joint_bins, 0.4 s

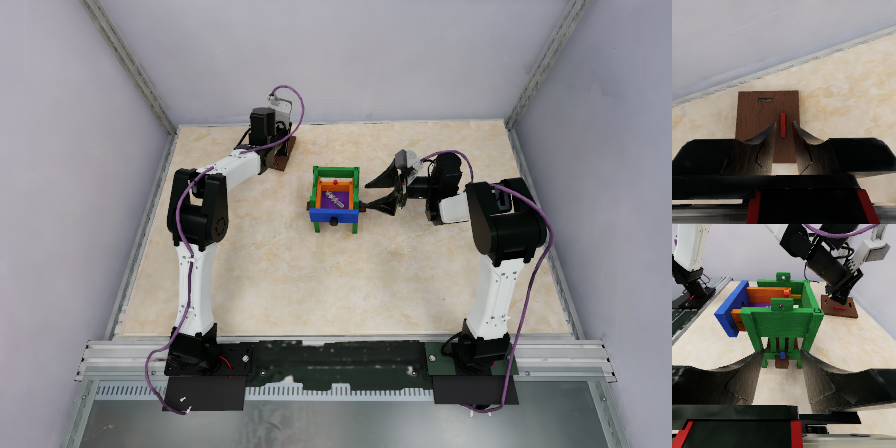R joints 8 118 54 62 -80 -3, 386 -85 122, 4 100 0, 100 -4 0, 58. L joints -14 136 102 5 -6 9, 630 177 66, 86 -11 -49, -22 -96 -16, 25. Camera -108 -19 862, 48 3 -88, 0 -100 -3

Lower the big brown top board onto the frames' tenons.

128 128 128 128 128 128 169 128 131 125 134 128 128 72
